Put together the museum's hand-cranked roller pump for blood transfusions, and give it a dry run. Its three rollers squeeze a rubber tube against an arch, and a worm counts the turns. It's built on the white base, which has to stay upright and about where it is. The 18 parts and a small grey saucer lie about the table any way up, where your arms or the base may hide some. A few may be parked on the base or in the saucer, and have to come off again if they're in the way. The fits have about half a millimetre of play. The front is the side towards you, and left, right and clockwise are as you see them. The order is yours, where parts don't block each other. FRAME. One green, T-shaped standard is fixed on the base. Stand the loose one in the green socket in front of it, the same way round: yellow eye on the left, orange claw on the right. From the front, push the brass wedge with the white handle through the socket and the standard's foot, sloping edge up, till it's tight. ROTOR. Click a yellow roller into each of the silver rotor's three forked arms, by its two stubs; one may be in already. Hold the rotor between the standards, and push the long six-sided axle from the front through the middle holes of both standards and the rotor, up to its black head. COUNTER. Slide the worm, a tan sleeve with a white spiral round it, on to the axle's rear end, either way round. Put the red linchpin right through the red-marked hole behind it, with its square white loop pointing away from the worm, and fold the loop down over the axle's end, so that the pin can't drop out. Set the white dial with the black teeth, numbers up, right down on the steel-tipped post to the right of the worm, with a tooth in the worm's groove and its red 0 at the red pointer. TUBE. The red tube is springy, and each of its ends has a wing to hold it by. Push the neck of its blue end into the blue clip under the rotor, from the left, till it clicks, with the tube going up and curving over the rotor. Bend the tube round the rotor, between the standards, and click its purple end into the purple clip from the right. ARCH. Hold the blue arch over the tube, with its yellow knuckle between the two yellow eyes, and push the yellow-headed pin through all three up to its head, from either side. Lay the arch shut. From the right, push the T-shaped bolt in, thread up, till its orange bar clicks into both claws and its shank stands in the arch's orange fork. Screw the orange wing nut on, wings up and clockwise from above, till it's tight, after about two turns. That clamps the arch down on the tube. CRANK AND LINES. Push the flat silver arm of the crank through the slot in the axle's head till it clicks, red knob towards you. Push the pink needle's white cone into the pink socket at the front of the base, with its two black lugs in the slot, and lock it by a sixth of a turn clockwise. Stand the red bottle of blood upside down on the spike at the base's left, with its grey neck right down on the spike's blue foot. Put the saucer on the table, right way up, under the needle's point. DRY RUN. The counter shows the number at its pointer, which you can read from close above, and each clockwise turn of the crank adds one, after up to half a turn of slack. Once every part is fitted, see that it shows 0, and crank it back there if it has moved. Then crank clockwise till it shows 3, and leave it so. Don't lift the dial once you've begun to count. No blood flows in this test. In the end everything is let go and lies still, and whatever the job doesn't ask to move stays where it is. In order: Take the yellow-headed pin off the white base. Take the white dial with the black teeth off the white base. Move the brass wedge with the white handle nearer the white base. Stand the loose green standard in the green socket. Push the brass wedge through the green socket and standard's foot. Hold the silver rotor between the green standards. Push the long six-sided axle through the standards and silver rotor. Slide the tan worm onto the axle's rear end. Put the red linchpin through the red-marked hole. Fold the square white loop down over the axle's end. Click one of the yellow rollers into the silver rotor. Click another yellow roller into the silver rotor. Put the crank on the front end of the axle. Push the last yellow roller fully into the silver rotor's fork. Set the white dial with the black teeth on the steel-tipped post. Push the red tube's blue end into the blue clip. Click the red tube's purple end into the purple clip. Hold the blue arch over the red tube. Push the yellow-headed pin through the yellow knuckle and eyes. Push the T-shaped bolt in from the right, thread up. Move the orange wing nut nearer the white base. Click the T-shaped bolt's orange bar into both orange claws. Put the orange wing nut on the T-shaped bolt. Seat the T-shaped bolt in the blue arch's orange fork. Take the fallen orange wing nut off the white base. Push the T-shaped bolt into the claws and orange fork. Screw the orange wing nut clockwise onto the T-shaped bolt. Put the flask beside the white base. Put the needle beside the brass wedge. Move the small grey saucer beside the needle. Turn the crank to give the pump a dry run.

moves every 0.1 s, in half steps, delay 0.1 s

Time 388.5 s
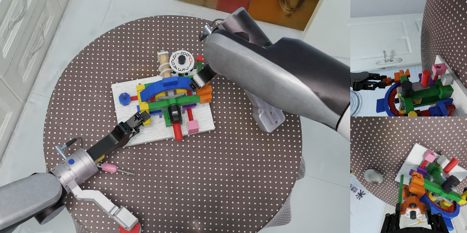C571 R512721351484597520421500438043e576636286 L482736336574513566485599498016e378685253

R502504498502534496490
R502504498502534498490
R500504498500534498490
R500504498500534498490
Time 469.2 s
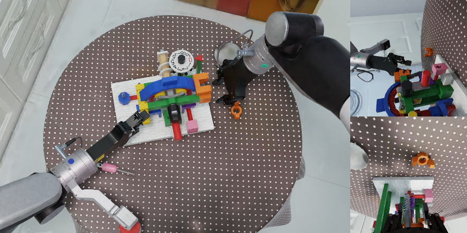C571 R520743352457590492519500402035e574651289 L481736336574513566485599498016e378685253

R488532499495500516500
R488524499497500508500
R486518501498500506500
R488518497
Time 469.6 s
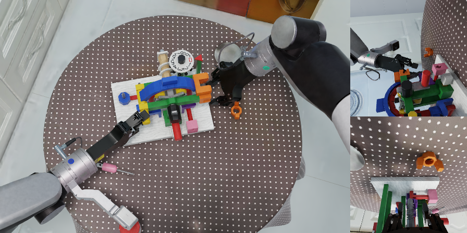C571 R517748353448585490520500402035e572659290 L481736336574513566485599498016e378685253

R492514499
R490510499
R490510501
R488512499
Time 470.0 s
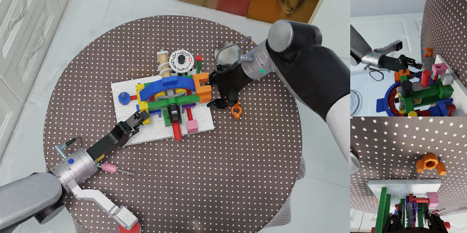C571 R516751352448584489520500402035e571662290 L481736336574513566485599498016e378685253

R488512499
R492508501
R496502502
R498500500
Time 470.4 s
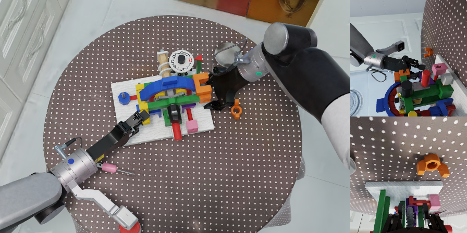C571 R514753352448584489520500402035e570663290 L481736336574513566485599498016e378685253

hold
hold
hold
hold
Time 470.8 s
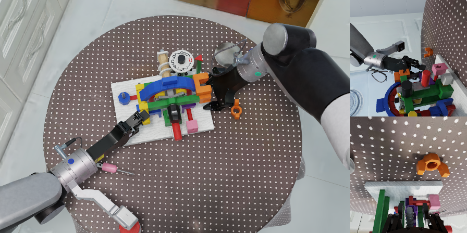C571 R514753352447584489520500402035e569663290 L481736336574513566485599498016e378685253

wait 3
R500498504
R500496504
R498496502500500502495
R496498498500500502495
R498500498500500500494
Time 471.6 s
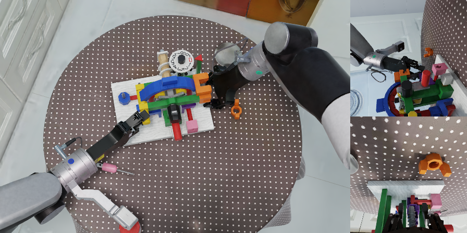C571 R514752353447584490519500402032e570663290 L481736336574513566485599498016e378685253

R502500500500500500494
R502500500500500500494
R502502500500500500494
R500502500500500500494
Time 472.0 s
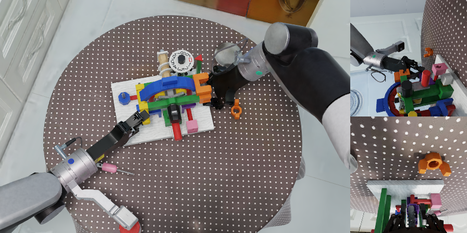C571 R514752353447584490519500402025e570663290 L481736336574513566485599498016e378685253

R500500500500500500494
R500500500500500500494
R500502500500500500494
R500502500500500500494
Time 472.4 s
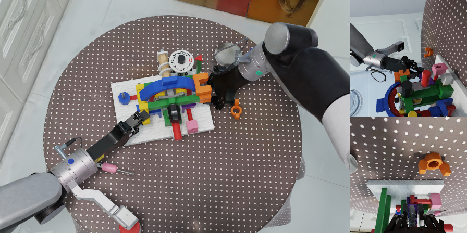C571 R514752353447584490519500402017e570663290 L481736336574513566485599498016e378685253

R500500500500500500494
R500500500500500500495
R500500500500500500495
R500500500500500500495
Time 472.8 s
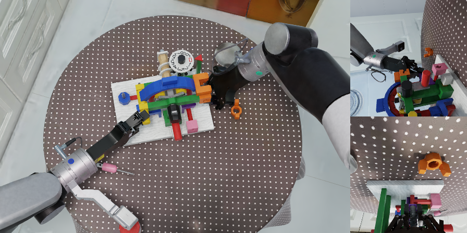C571 R514752353446584490519500402014e570663290 L481736336574513566485599498016e378685253

R500500500500500500507
hold
hold
hold
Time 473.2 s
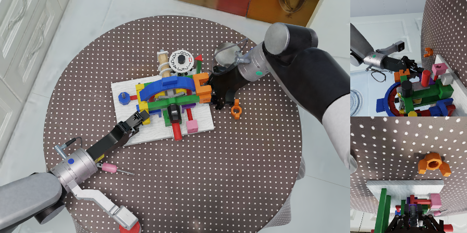C571 R514752353446584490519500402014e570663290 L481736336574513566485599498016e378685253

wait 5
R506498502501500488500
R512496503503500478500
R510496503505498482500
R510494501505498482500
R514494501504500476500
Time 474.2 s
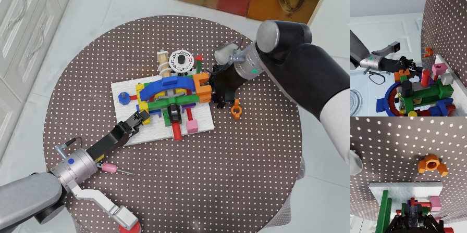C571 R515752353455589491519500402014e569659291 L481736336574513566485599498016e378685253

R510494501503500482500
R508494501505498482500
R510494501504498476500
R506494502503498482500
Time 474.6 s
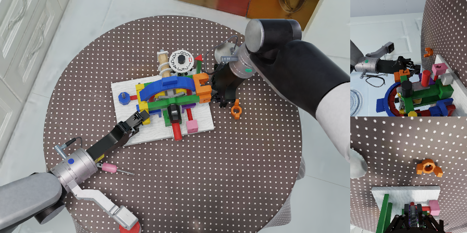C571 R518751353470595494519500402014e568654291 L481736336574513566485599498016e378685253

R506492500503498488500
R510492499503500486500
R508488501503500486500
R506488504501498490500
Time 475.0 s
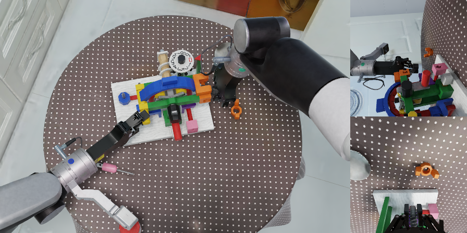C571 R520750353480598496519500402014e565650292 L481736336574513566485599498016e378685253

R508486503501498492500
R508486503501500492500
R506488502502500494500
R504488502
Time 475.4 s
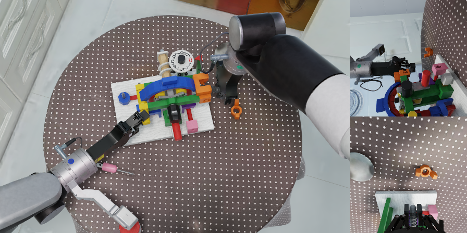C571 R522747354486599497519500402014e564648292 L481736336574513566485599498016e378685253

R506486502502500496500
R510484501
R508488501
R508488501500500496500
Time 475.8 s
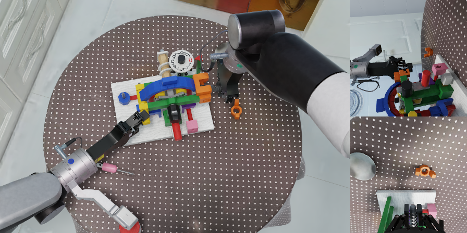C571 R522745354488599498519500402014e564646292 L481736336574513566485599498016e378685253

R506486502
R506484502
R504486502502500496500
R504486502
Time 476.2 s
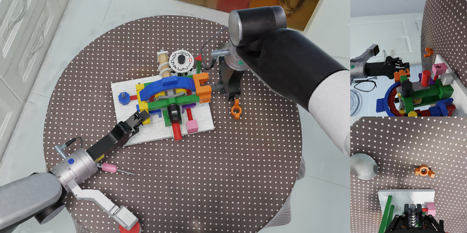C571 R523742354489599498519500402014e564644291 L481736336574513566485599498016e378685253

R504486502
R504484500500498496500
R502486500
R500486500
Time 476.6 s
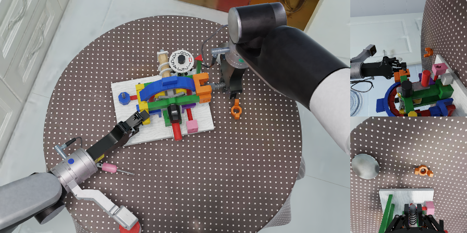C571 R524740354491600498520500402014e564642291 L481736336574513566485599498016e378685253

R500486500500500496500
R498484500
R498486500
R498486500502500498500
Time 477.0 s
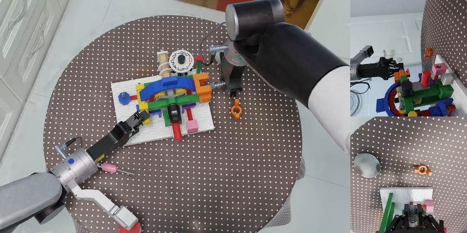C571 R524737354493600498520500402014e563640291 L481736336574513566485599498016e378685253

R496486498
R494484498502500496500
R494486500
R492486499
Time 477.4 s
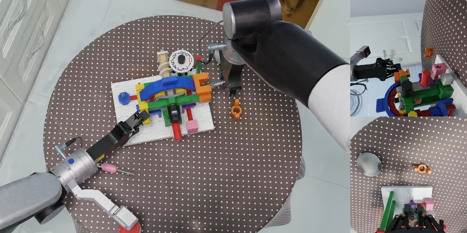C571 R523735354495600499519500402014e563639291 L481736336574513566485599498016e378685253

R492488499
R490486499
R490488497
R486486497
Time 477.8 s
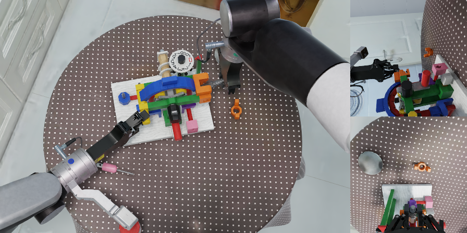C571 R523733354496600499519500402014e563637291 L481736336574513566485599498016e378685253

R484486497e486488499
R484486495
R486490497
R490494499
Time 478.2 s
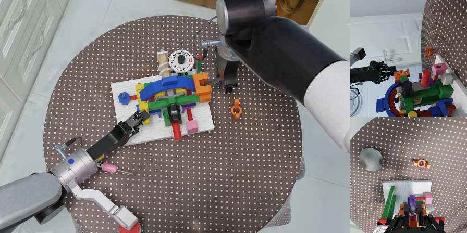C571 R521730354496600499519500402014e561635290 L481736336574513566485599498016e378685253

R494498498
R494500498
R494500498
R494500496
R494500496
R494500498
R494500498
R494500496
R494500496
R496500496
R496500496
R494500496
R494500496
R496500496
R496500496
R496500496
R496500498
R496500498
R496500498
R496500498
R496500498
R496500498
R496502498
R496502498
R494496496500500496500
R490492495
R492492495500498496500
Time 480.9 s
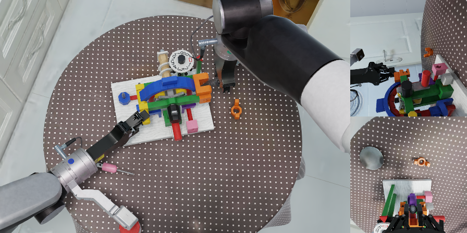C571 R520730354496600499519500402014e560635290 L481736336574513566485599498016e378685253

R494494496502500496500
R492492497502500494500
R492494499
R492494499502500496500
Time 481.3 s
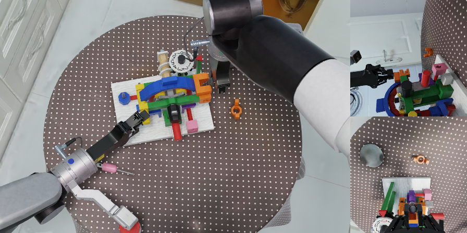C571 R518728353499600500520500402014e558633290 L481736336574513566485599498016e378685253

R492496499502500494500
R492496499
R490496499
R490498499
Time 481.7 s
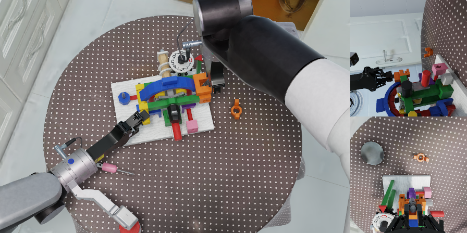C571 R516727353502600501520500402014e555633290 L481736336574513566485599498016e378685253

R490498499
R488498497
R486500497
R488500497
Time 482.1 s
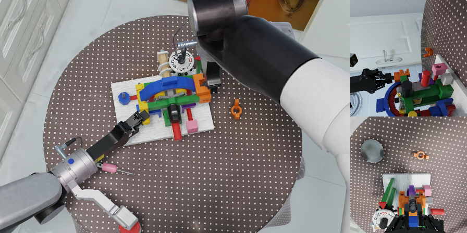C571 R514726352502600501520500402014e554633290 L481736336574513566485599498016e378685253

R488502497500500498500 L504500498
R488502497
R492504497 L504500498
R498504498500500496500 L504500498
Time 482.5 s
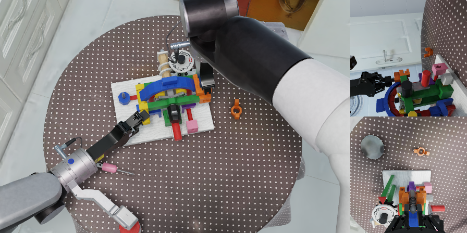C571 R511726352503600501520500402014e552633290 L481736336574513566485599498016e378685253

R502504500502502494500 L504500498
R502504500501500492500
R502504500501500492500
R502504500502500494500
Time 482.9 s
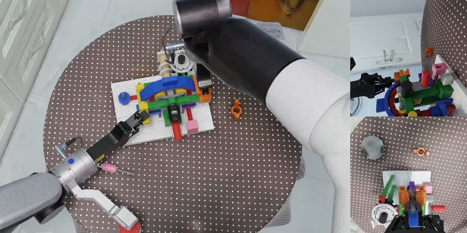C571 R510726352506600501519500402014e550633290 L481736336574513566485599498016e378685253

R504504500 L504500498
R504504498 L504500498
R504504498 L504500498
R504504500 L504500498
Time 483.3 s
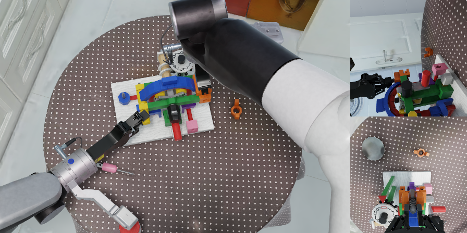C571 R510726352508600502519501402014e549633290 L481736336574513566485599498016e378685253

R504504500 L504500498
R504504500 L504500498
R504504500 L504500498
R504504500
R504504500500500498509
R504504500 L504500498
R504504500 L504500498
R504504500 L504500498
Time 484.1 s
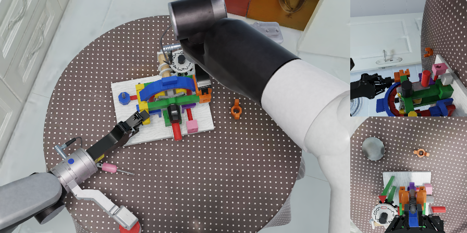C571 R510726352508600502520501402014e549633290 L481736336574513566485599498016e378685253

R504504500 L504500498
R504504500500500500514 L504500498
R504504498 L504500498
R504502500500500500496 L504500498
R504498504500502500488
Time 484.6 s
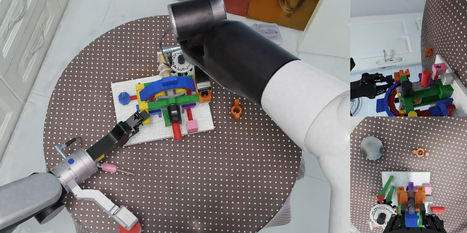C571 R510727351508600502520500402024e549633290 L481736336574513566485599498016e378685253

R504498504500502500491 L504500498
R504498502 L504500498
L504500498
L504500498
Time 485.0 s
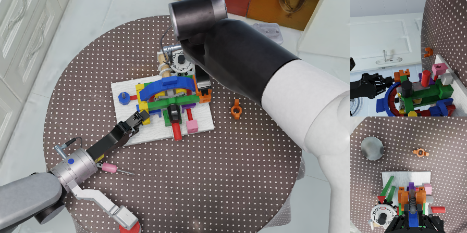C571 R510727351507600502520500402014e549633290 L481736336574513566485599498016e378685253

R504500502 L504500498
R504500502 L504500498
L504500498
L504500498
L504500498
L504500498
R502500500500500498520 L504500498
R502500500500500498520
R500500502502500500514 L504500498
L504500498
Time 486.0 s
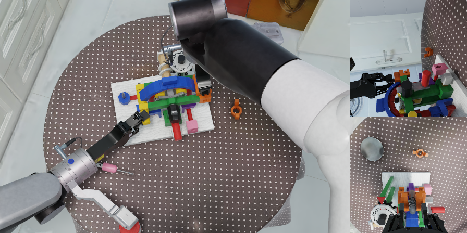C571 R511727351508600501519500402031e549633290 L481736336574513566485599498016e378685253

L504500498
L504500498
hold
L504500498
L504500498
L504500498
L504500498
L504500498
L504500498
L504500498
L504500498
R518488501498502502500 L504500498
R536474504498504504500 L504500498
